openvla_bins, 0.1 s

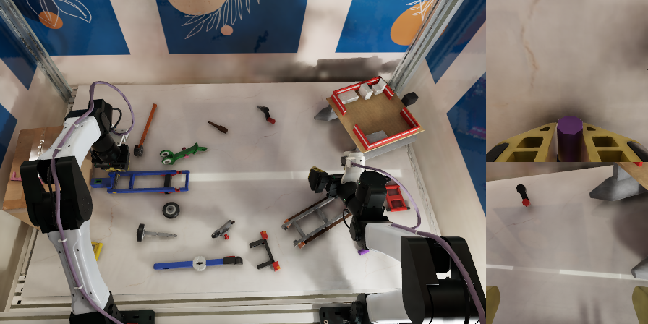R 245 19 925, -26 -58 77, 96 -7 27, 93. L -374 18 1005, -1 48 88, 100 0 1, 13. Camera 905, 0 -48 -88

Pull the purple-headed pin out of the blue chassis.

128 128 128 128 128 128 255 128 127 127 128 128 128 0
